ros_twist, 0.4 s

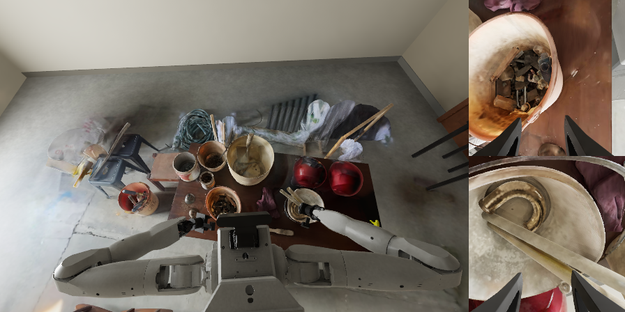R 283 -424 226, 34 5 -94, 35 92 17, 45. L 243 176 268, 20 -54 -82, -92 17 -34, 40. Camera 48 35 1450, 47 -3 -88, -7 -100 0

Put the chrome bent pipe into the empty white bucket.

right_twist: {linear: {x: 0.009, y: -0.005, z: 0.027}, angular: {x: 0.00, y: 0.00, z: 0.00}}
right_gripper: {position: 0.046}
left_twist: {linear: {x: 0.000, y: 0.000, z: 0.000}, angular: {x: 0.00, y: 0.00, z: 0.00}}
left_gripper: {position: 0.040}
